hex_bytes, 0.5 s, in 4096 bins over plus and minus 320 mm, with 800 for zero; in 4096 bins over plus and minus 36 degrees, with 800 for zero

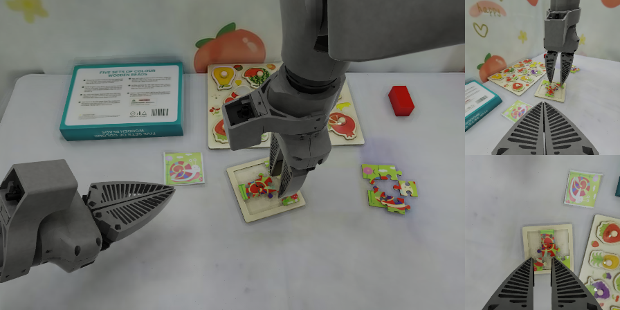R 93 546 302, 0 100 0, -25 0 97, 33. L -81 485 244, 72 48 51, 58 0 -82, 0. Camera 584, 2 84 54, 100 -3 0

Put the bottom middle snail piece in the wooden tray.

7577BE7ED7F97FE8CAB53800800800800800800FFF
